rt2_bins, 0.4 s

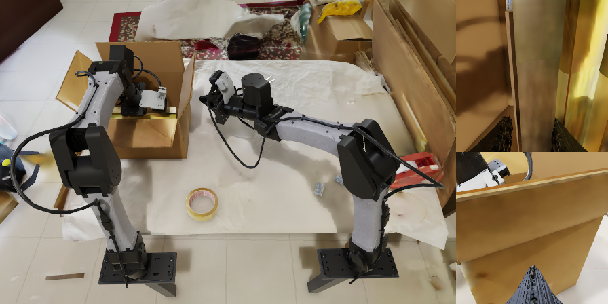R 418 118 240, 46 86 -21, 88 -48 -1, 0. L 453 324 169, 37 -1 -93, -93 3 -37, 28. Camera -162 49 844, 55 0 -84, -2 -100 -1

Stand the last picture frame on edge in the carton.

0 128 128 128 128 128 128 255 114 128 169 128 105 128 179
